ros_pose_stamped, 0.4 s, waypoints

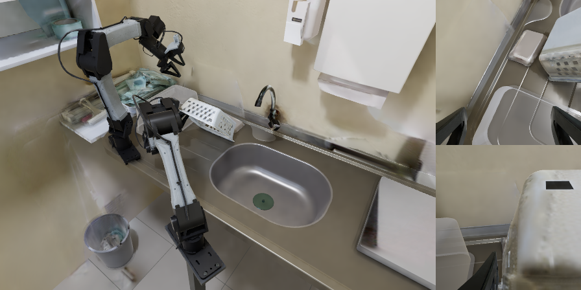R 261 181 139, 98 18 7, 18 -98 -1, 18. L 330 338 253, 60 -37 -71, -68 -70 -21, 80. Camera -180 -632 733, 46 61 -64, 81 -59 1
right_pose: {position: {x: 0.2606, y: 0.1807, z: 0.1385}, orientation: {x: -0.681, y: -0.058, z: -0.727, w: 0.071}}
right_gripper: {position: 0.0184}
left_pose: {position: {x: 0.3304, y: 0.3376, z: 0.2527}, orientation: {x: 0.842, y: -0.384, z: 0.377, w: 0.047}}
left_gripper: {position: 0.0801}

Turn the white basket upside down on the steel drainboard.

right_pose: {position: {x: 0.2130, y: 0.1619, z: 0.1157}, orientation: {x: -0.707, y: -0.089, z: -0.696, w: 0.092}}
right_gripper: {position: 0.0156}
left_pose: {position: {x: 0.3304, y: 0.3376, z: 0.2527}, orientation: {x: 0.842, y: -0.383, z: 0.377, w: 0.046}}
left_gripper: {position: 0.0804}
